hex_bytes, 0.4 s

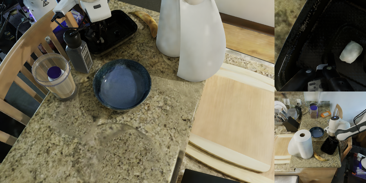R -136 616 529, 1 100 0, 39 -1 92, 41. Camera 641, 0 90 44, 100 0 0

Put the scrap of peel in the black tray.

61D7C754D80080080089D
